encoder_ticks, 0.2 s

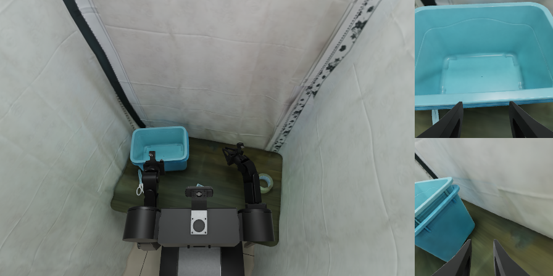R joints -7 12 1 -101 -45 21 44, 462 -132 225, 74 63 -23, 53 -76 -38, 22. L joints 0 -6 3 133 5 3 -79, 366 237 266, 80 3 -59, 3 -100 -1, 44. Camera -131 -21 1348, 51 -1 -86, 0 -100 1
1973,2183,2056,900,1533,2285,2550,22,2044,1977,2082,3563,2109,2080,1145,44

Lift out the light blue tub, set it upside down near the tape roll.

1934,2177,2083,972,1451,2316,2574,22,2090,1952,2105,3540,2136,2085,1086,44
